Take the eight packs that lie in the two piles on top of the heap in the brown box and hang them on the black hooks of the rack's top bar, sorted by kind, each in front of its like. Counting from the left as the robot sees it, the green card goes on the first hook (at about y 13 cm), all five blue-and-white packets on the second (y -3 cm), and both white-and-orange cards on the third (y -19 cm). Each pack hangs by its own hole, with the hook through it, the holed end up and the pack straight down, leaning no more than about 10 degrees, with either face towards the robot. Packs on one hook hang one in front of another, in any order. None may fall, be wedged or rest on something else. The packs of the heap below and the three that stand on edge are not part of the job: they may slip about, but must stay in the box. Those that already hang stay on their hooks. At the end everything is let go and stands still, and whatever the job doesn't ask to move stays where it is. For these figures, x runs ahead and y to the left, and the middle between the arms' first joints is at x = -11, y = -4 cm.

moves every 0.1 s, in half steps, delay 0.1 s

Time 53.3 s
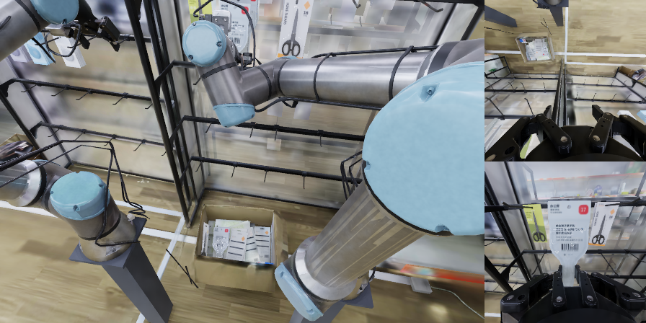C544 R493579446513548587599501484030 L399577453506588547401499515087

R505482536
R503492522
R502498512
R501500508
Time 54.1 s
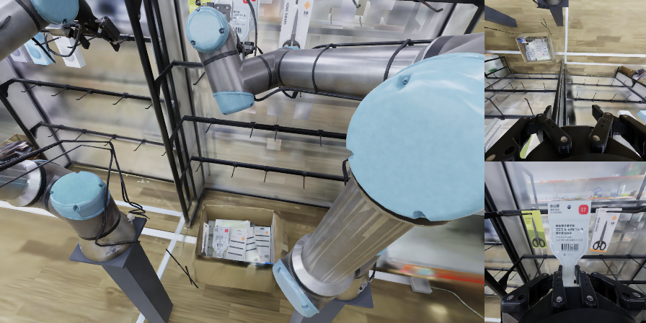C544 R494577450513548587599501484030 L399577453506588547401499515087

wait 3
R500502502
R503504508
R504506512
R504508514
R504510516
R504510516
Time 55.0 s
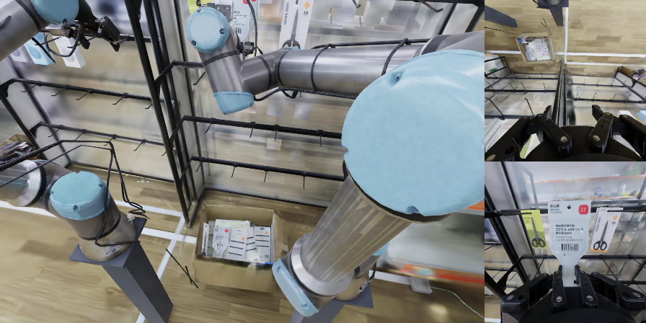C544 R494578452513548587599501484030 L399577453506588547401499515087

R505510517
R505510517
R502508514
R501506508
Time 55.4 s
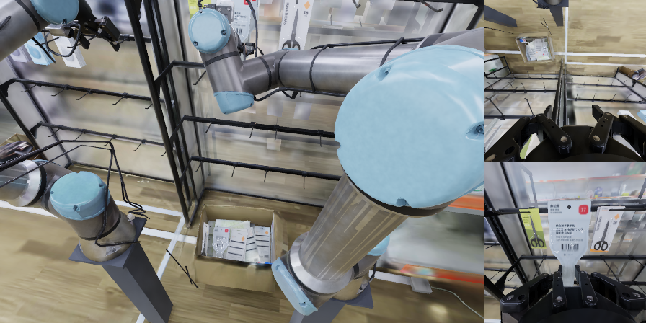C544 R494579454513548587599501484030 L399577453506588547401499515087

R501504504
hold
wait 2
R503504508504500499490
R504506516508500499490
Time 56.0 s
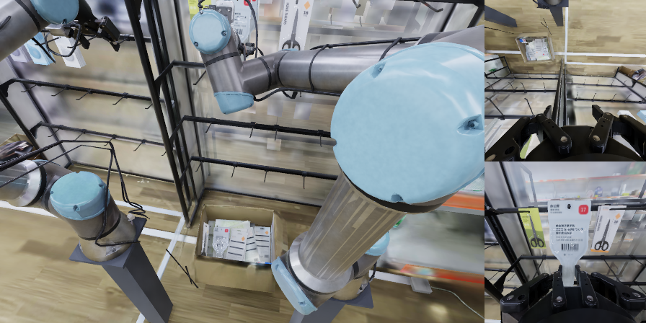C544 R494579454513548587599501484030 L399577453506588547401499515087

R506510523512500496490
R507512529514502496490
R509514531514502496490
R509514533514502496490
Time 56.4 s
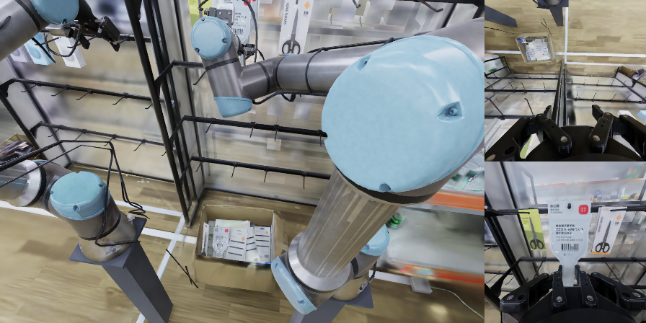C544 R495580457514543589599501484030 L399577453506588547401499515087

R510514541517500495490
R512514549519500495490
R516512562525500494490
R517512574529500493490
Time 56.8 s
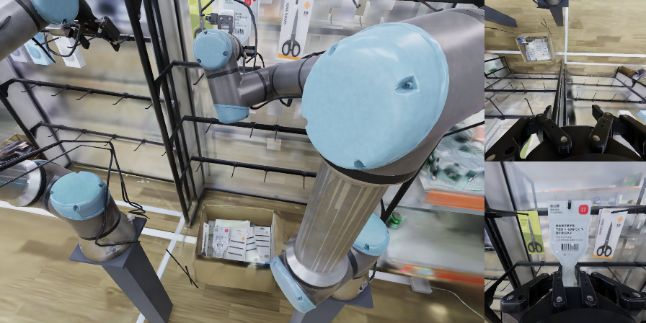C544 R496581463515536592599501484030 L399577453506588547401499515087

R519510584529500493490
R520510590527500494490
R520506594522500497490
R520506594518500497490
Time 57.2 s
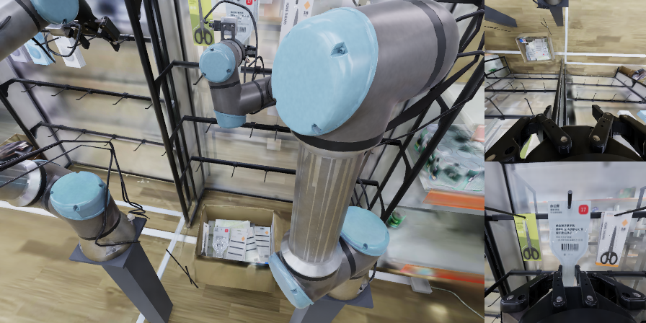C544 R498583473515525596599500484030 L399577453506588547401499515087

R519504586514500498490
R518504578512500498490
R513502557508500499490
R508502537
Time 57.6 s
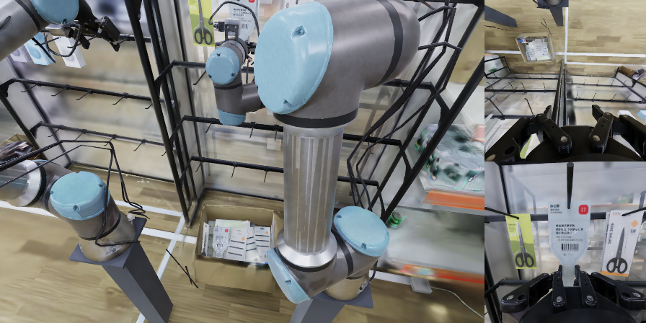C544 R500583483516519597599500484030 L399577453506588547401499515087

R503500520
R502500510
R501500504
hold
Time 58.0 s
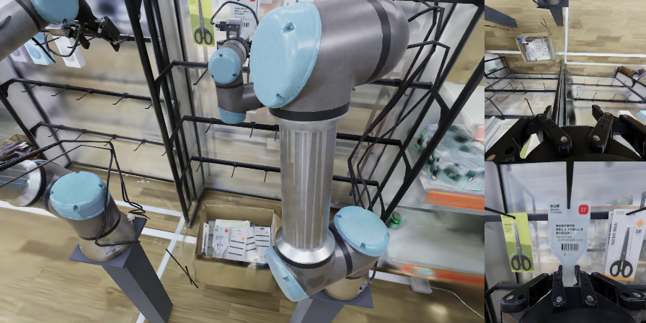C544 R501583485516518597599500484030 L399577453506588547401499515087

hold
hold
hold
R500500498500500500519
R500500498500500500519
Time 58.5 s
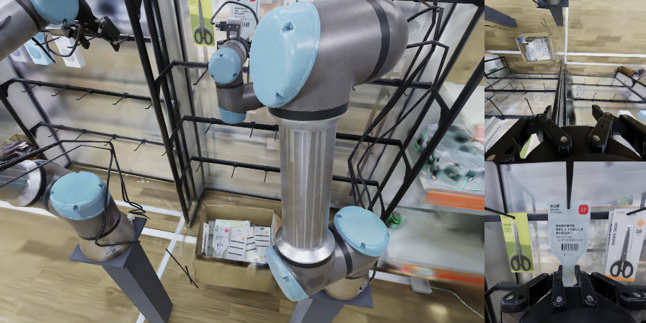C544 R501583486516518597599500484030 L399577453506588547401499515087

R500500498500500500519
R500500498500500500519
R500500498500500500509
hold
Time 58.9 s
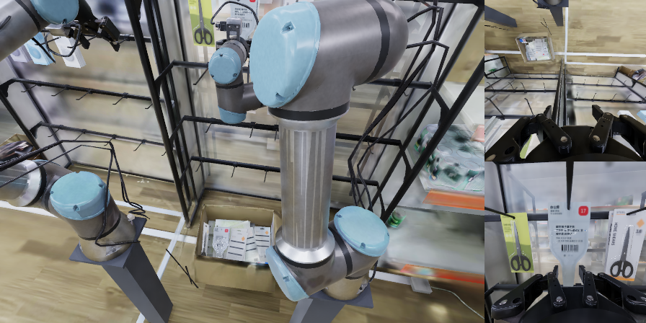C544 R501584485516518597599500484049 L399577453506588547401499515087

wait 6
R498496484
R495494466
R491494441
R486496421
R480508384
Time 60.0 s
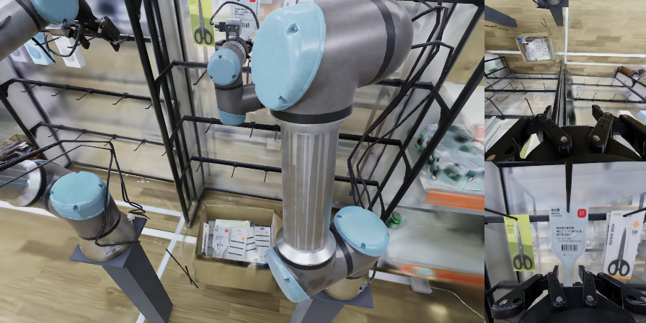C544 R500583481516518597599500484048 L399577453506588547401499515087

R476516354
R471540326494500499500
R469560309490500500500
R472602318476500502500
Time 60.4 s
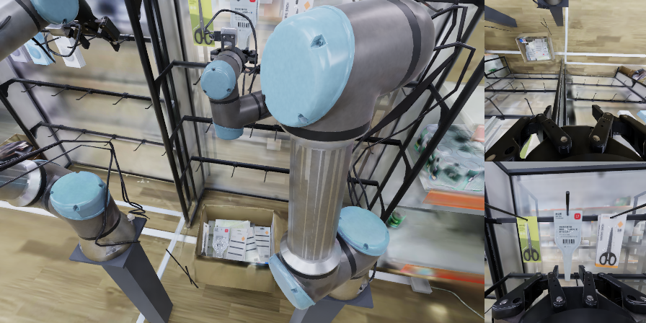C544 R497586463516519597599500484048 L399577453506588547401499515087

R475638334464500502500
R478674360452500501500
R484698381444500503500
R485714399440500503500
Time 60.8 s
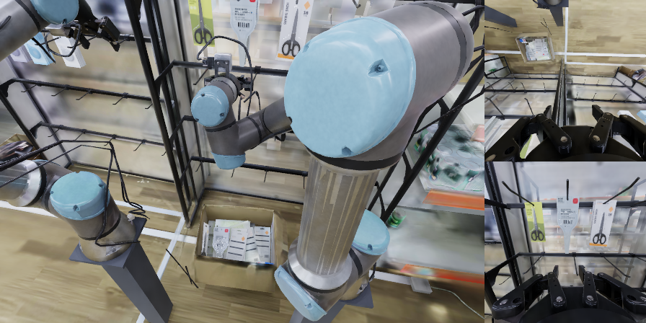C544 R494603444515534593599498485048 L399577453506588547401499515087

R485724413440498503500
R483730426440498503500
R482734436444498503500
R480738446446500502500
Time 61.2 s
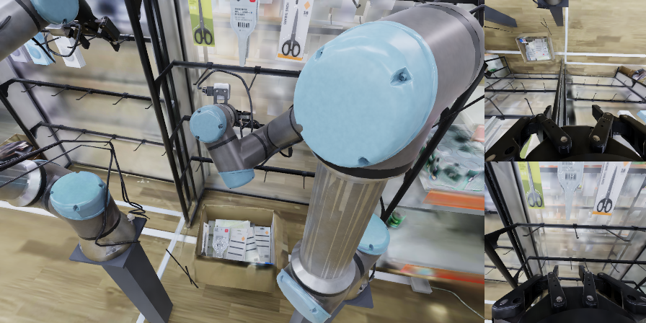C544 R491629434514556582599496486048 L399577453506588547401499515087

R479740455450500502500
R476740465454500501500
R476742473456500503500
R475740482460500502500
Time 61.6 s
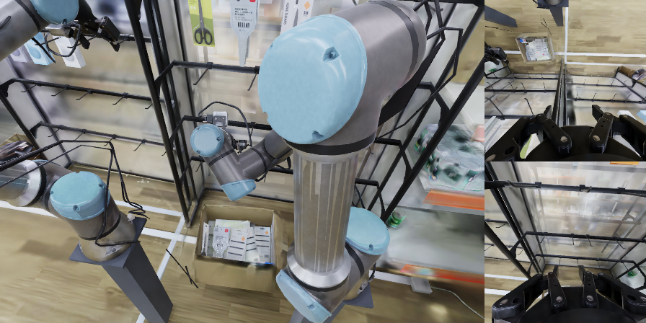C544 R488657429513571569599494487048 L399577453506588547401499515087

R474742486462500502500
R472740490462500502500
R472740492464500502500
R473740494464500503500
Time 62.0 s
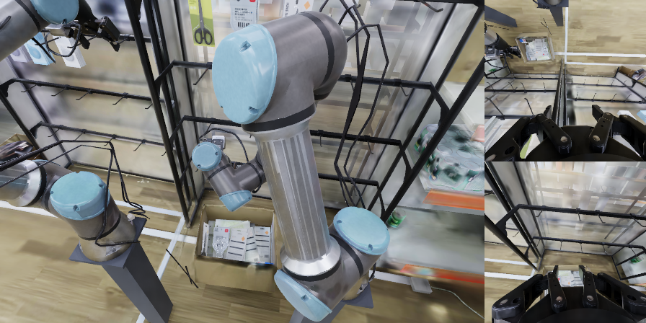C544 R485686428512582557599493488048 L399577453506588547401499515087

R473740494464500503500
R473740494464500503500
R473740494464500502500
R473742494466500501500
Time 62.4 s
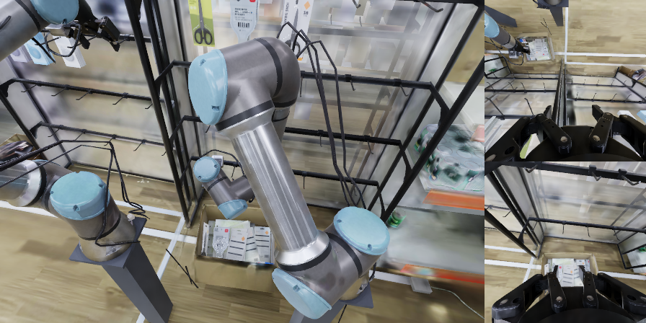C544 R482715427511589544599493490048 L399577453506588547401499515087

R473742494466500501500
R472742492466500501500
R474742492468500503500
R474742490472500502500
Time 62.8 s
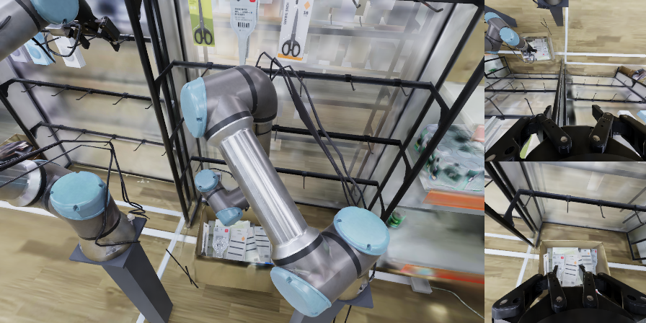C544 R478743427511594531599492491048 L399577453506588547401499515087

R476742489474500502500
R478742487480500501500
R479742485484500500500
R481728485488500500500
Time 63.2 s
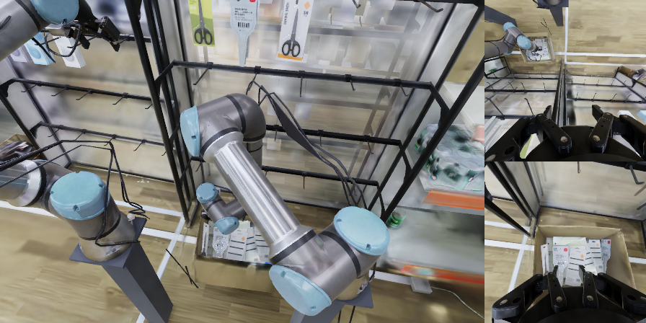C544 R475772426510597522599492492048 L399577453506588547401499515087

R483716484492500501500
R488678486
R492642487
R496596488
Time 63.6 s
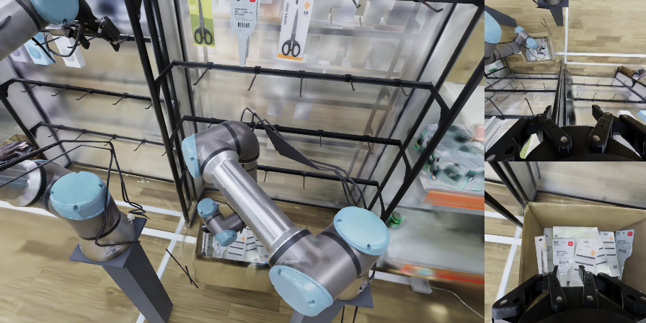C544 R473796425509598519599492492048 L399577453506588547401499515087

R499560492
R499534494
R499518496
R499508496
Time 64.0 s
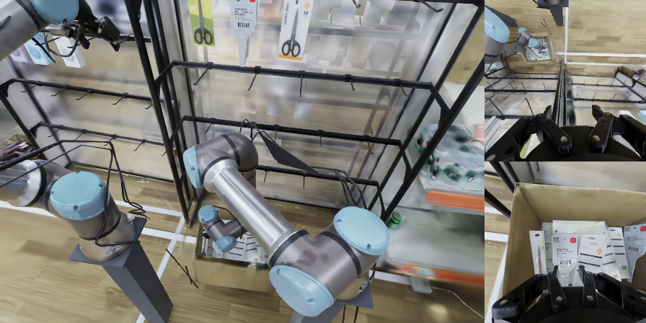C544 R472803424509598519599492492048 L399577453506588547401499515087

hold
hold
R500496500
R500494500
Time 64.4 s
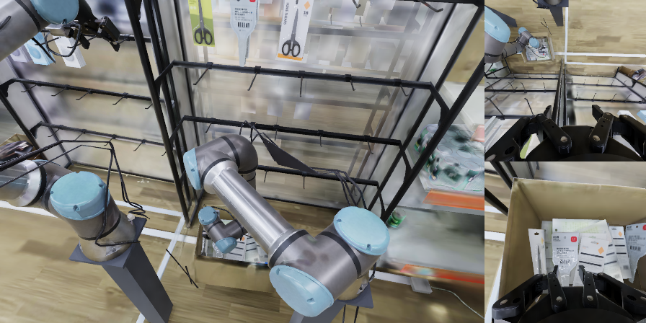C544 R472804424509598518599492492048 L399577453506588547401499515087

R500494500
R500494502
R499494504
R499496504
hold
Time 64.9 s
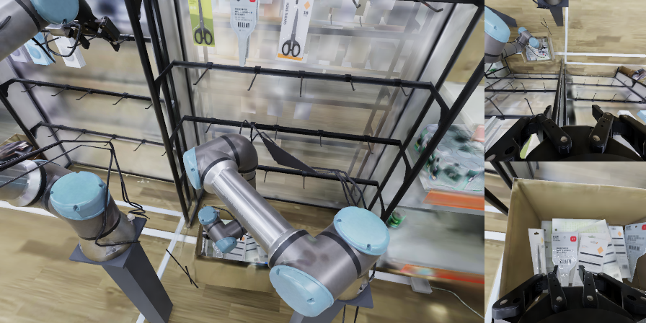C544 R472803424509598518599492492048 L399577453506588547401499515087

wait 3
R498520490
R497538480
R494568462496500501500
R494590448
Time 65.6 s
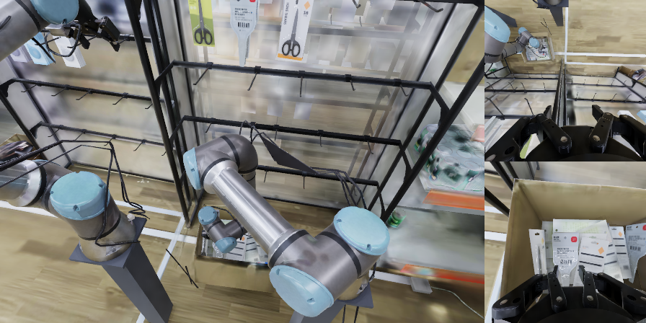C544 R472805423509598518599492492048 L399577453506588547401499515087

R493602442494500501500
R493608438494500501500
R497598452
R499588466
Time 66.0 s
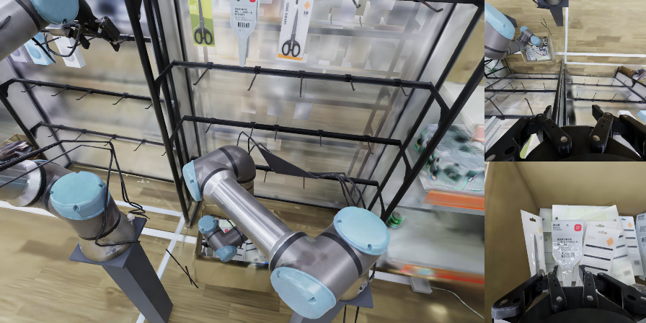C544 R471817417509598516599493492048 L399577453506588547401499515087

R503570479
R504556489
R505538493
R503524495
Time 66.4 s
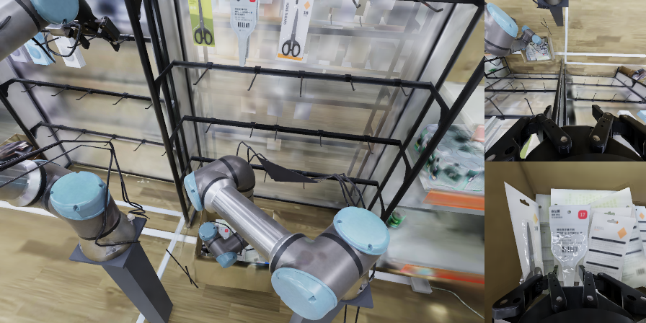C544 R471824415509598516599493492048 L399577453506588547401499515087

R503514495498500500472
R503508495498500500472
R503506495498500500472
R503506495
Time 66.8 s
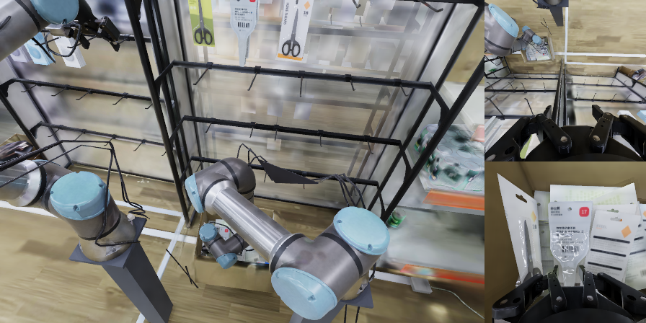C544 R471826415508598516599493492034 L399577453506588547401499515087

R503504495498500500486
R501504496500500500490
R501504496500500500490
R501502496500500500490
R501502496
R501502496
R501502496
R502502498
R502484500
R503464504
R503436510
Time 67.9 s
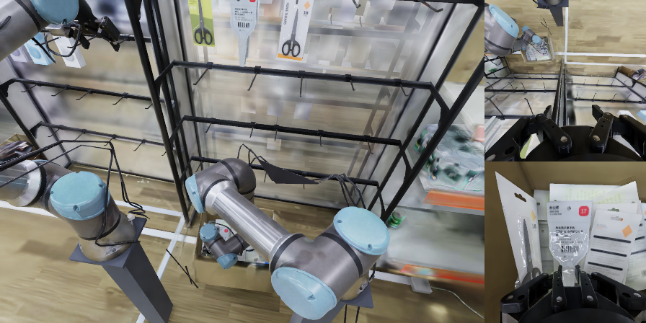C544 R471826415508599515599493492031 L399577453506588547401499515087

R503408518
R500378528506502501490
R501358532510502502490
R502328538518504501490
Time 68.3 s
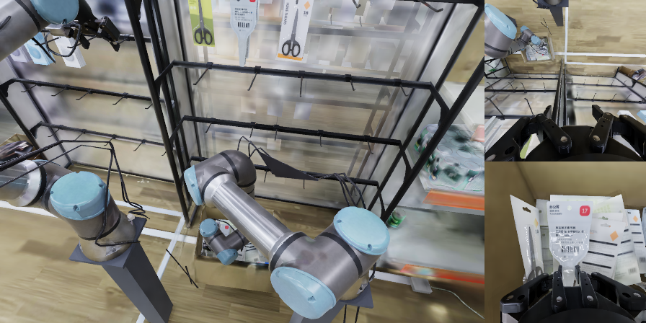C544 R472815417508598516599493492031 L399577453506588547401499515087

R505306544523506503490
R505302544525506502490
R504304542525506504490
R503336534521506503490
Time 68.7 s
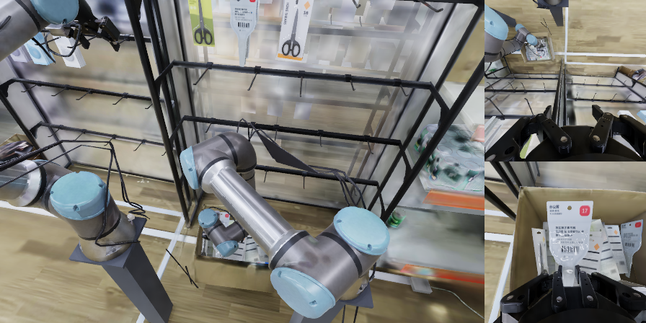C544 R472793422508597524599495489031 L399577453506588547401499515087

R502366528519504503490
R501408520512504502490
R500442512508502501490
R499466508
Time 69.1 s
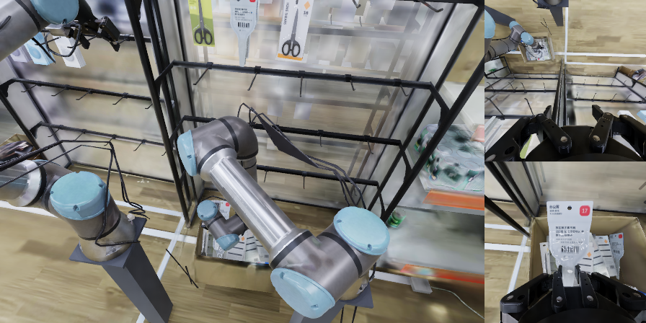C544 R473778424507595530599497487031 L399577453506588547401499515087

R499480504
R499488504
R496492503
R496494503
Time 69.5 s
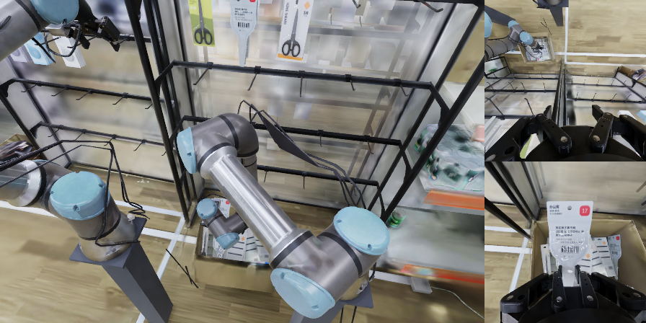C544 R473777425507595531599497487031 L399577453506588547401499515087

R498496502
hold
hold
hold
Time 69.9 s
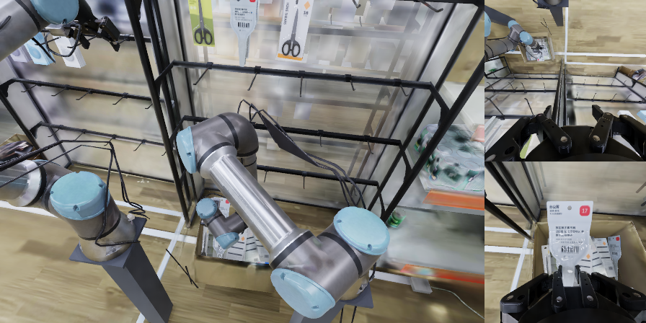C544 R473776425507595531599497487031 L399577453506588547401499515087

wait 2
R502484500
R506464499504500499490
R510420500508500499490
R516382502512500500490
R521340503514500500490
R525310502518500499490
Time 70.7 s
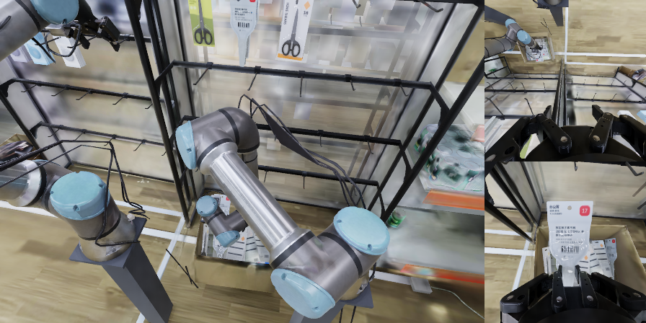C544 R474766425507594534599497487031 L399577453506588547401499515087

R527290502518500499490
R529278502520500499490
R531274501520500499490
R533272501522500499490
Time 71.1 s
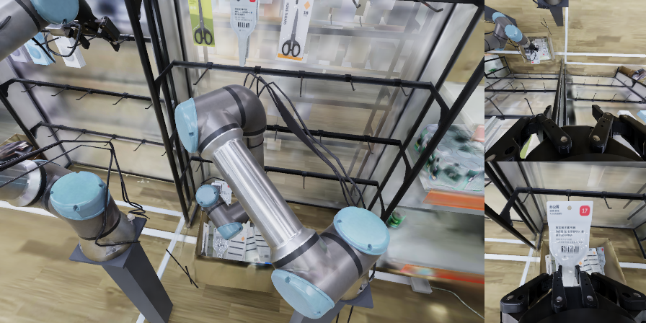C544 R477740426508591542599498486031 L399577453506588547401499515087

R533270501522500499490
R532270499522500497490
R532270499520500497490
R532270499520500497490
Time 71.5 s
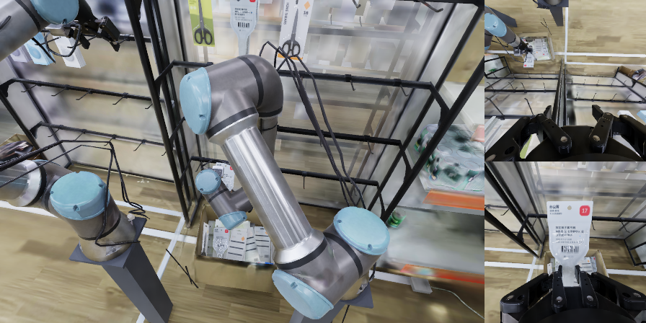C544 R481712427508586550599498486031 L399577453506588547401499515087

R532270499520500499490
R533270501520500499490
R531272503522500499490
R531272505522500499490
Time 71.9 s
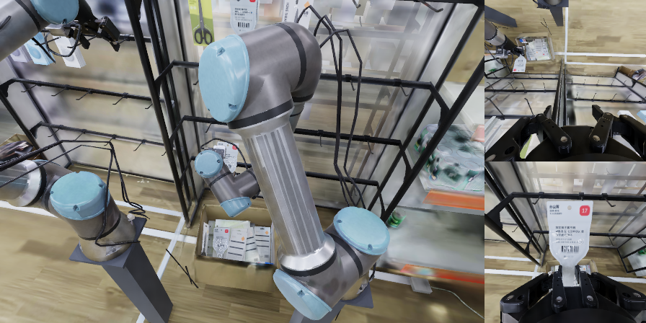C544 R484684427509582557599499486031 L399577453506588547401499515087

R530272510522502499490
R528270512522502497490
R525270516522500497490
R523268521524500496490
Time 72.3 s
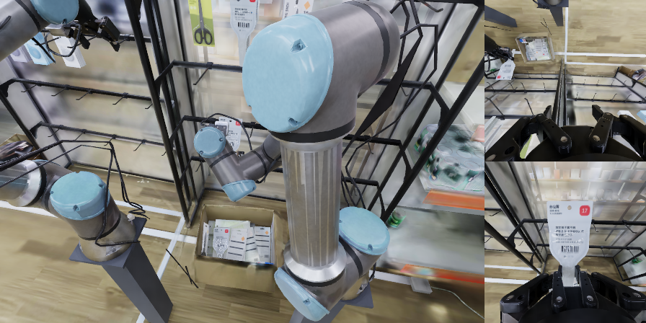C544 R488657428510576564599499485031 L399577453506588547401499515087

R520268527524500498490
R519268531524500498490
R518268536524500498490
R514268540526500498490
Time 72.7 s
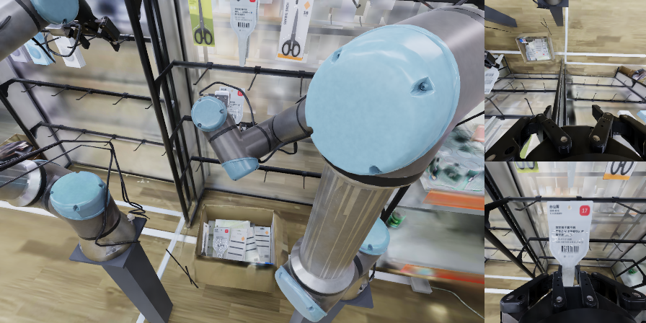C544 R490629432510569572599500486031 L399577453506588547401499515087

R513268545526500498490
R511270547526502498490
R512278549524502498490
R512288549524502498490
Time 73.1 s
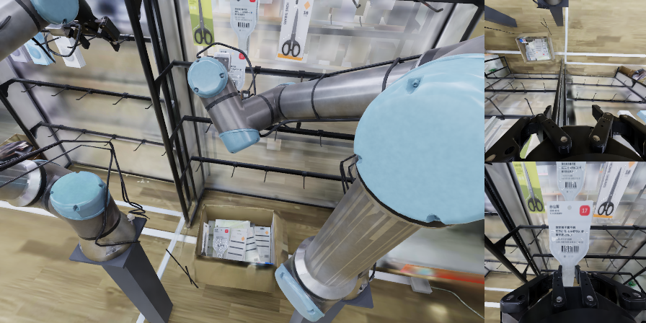C544 R491602437511561579599501486031 L399577453506588547401499515087

R512324555520500499490
R513356559516500500490
R512400563510500498490
R512432565506500499490
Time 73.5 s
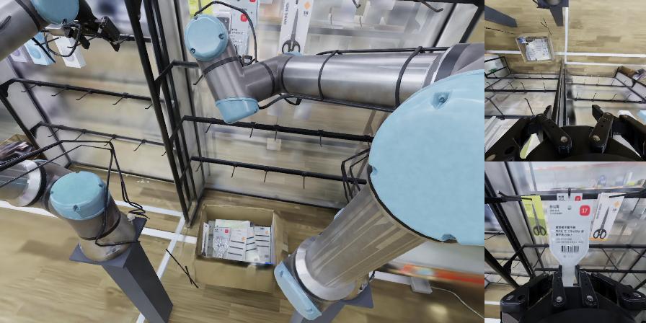C544 R493581444511554583599501485031 L399577453506588547401499515087

R508460549
R505480536
R503490520
R500496512
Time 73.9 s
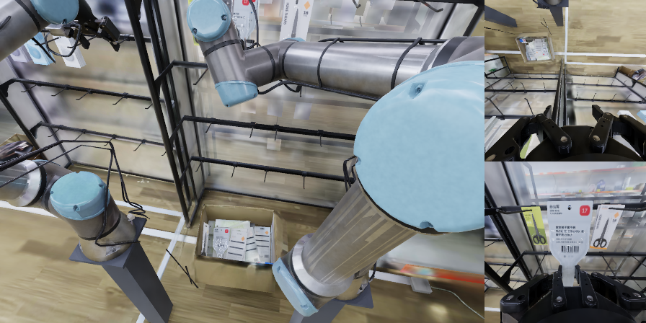C544 R494576449512553584599501485030 L399577453506588547401499515087

R499498506
R499500504
hold
hold
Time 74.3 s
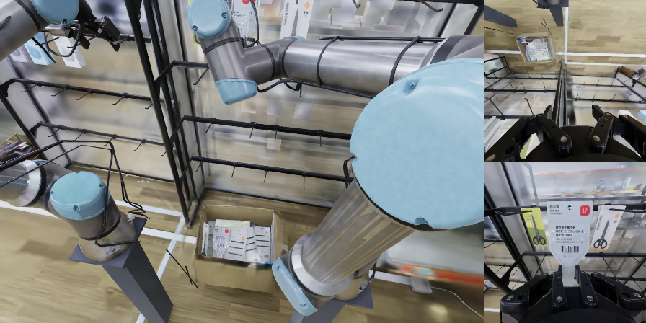C544 R494576450512553584599501485030 L399577453506588547401499515087

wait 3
R503502504
R503506508
R504508512
R504508514
R504510516
R504512516
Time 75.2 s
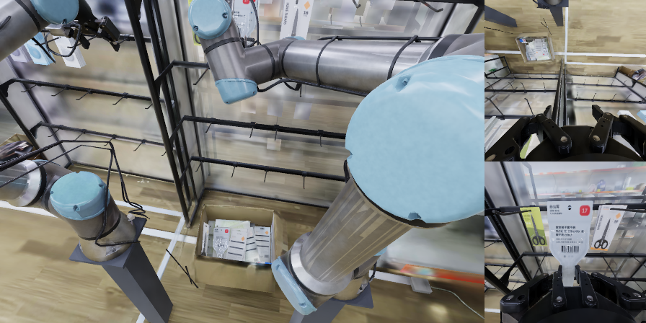C544 R494577452512553584599501485030 L399577453506588547401499515087

R504512516
R504512516
R504510512
R501508508
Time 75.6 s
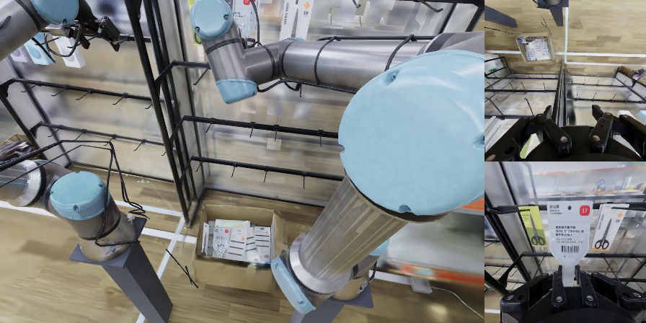C544 R494578454512553584599501485030 L399577453506588547401499515087

R501504504
R500504502
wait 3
R503504508504500499490
R504508516508500499490
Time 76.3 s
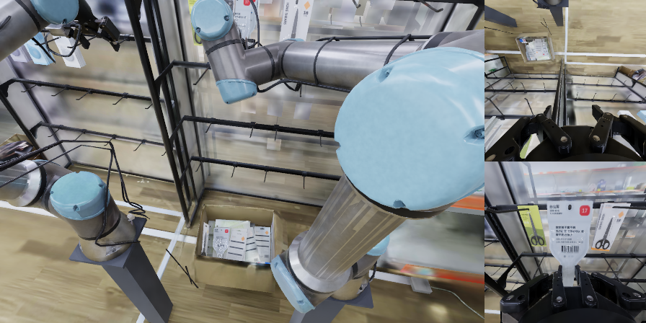C544 R494578454512553584599501485030 L399577453506588547401499515087

R506510523510500498490
R507512529514500498490
R509514533514500496490
R509514533516500496490
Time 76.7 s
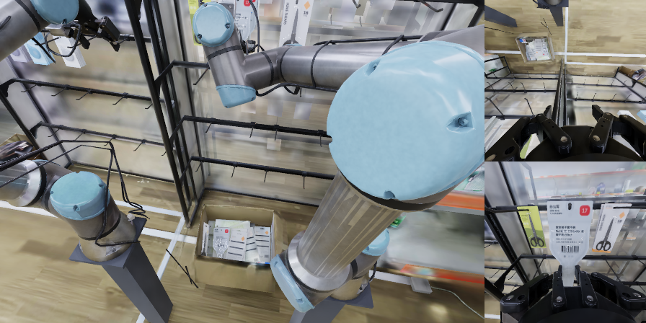C544 R495580457512549586599501486030 L399577453506588547401499515087

R511512545519502495490
R513510557523502494490
R517510570529502493490
R519510582533500493490
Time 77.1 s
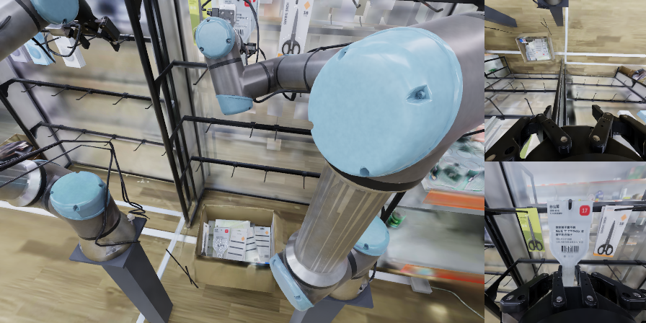C544 R496581463513541590599501485030 L399577453506588547401499515087

R520508590531500493490
R522508594527500494490
R519506586521500495490
R516502580516500498490
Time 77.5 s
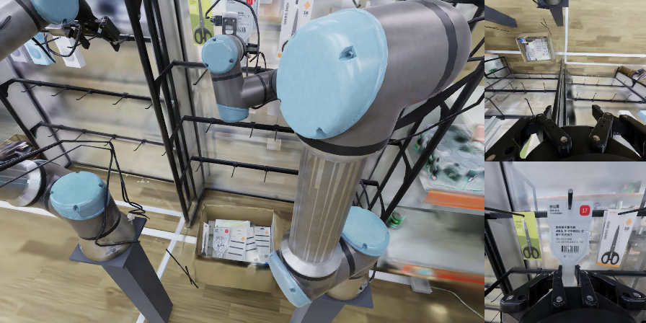C544 R499582474514529595599500485030 L399577453506588547401499515087

R513502557512500498490
R508500537506500499490
R503500522
R502498512
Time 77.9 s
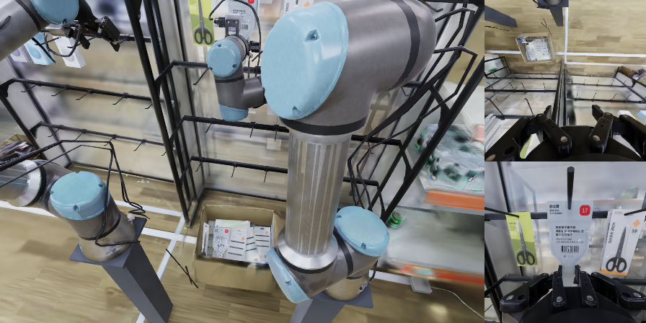C544 R500583480514525596599499485030 L399577453506588547401499515087

R501498506
hold
hold
hold
